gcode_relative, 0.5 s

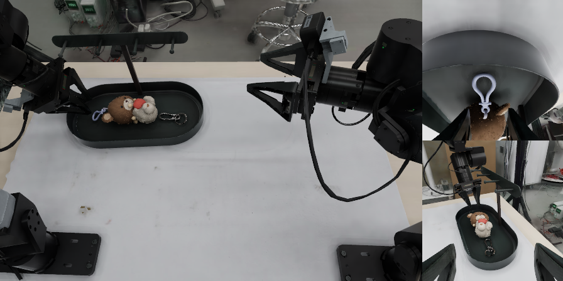R 253 -63 200, 32 94 -12, 95 -32 -1, 68. L 291 291 53, 13 -45 -88, 99 15 7, 32. Camera -80 -1 554, 50 3 -86, 4 -100 -1

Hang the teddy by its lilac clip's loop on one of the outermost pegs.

T1 G91 G1 X0.4 Y0.1 Z0.9 A0.0 B0.0 C0.0 S68.9
T2 G91 G1 X1.5 Y-6.3 Z-12.8 A-0.1 B0.1 C0.2 S32.9
